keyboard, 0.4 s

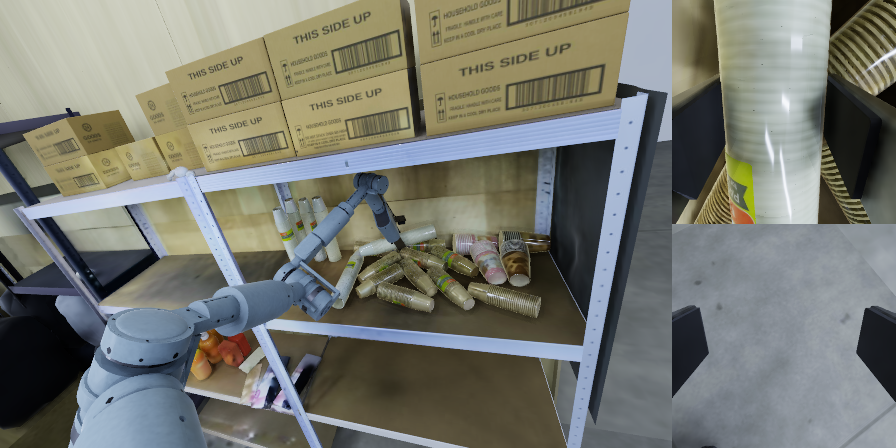R 607 899 -106, 47 82 33, 61 -3 -79, 88. L 100 534 916, 29 90 32, 1 33 -94, 47. Base. Head 54 32. Camera 613, -10 41 90, 97 24 0

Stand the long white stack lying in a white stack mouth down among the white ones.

R> s1 x1 L> a26 r30 s3 i5 e2 j6 x3
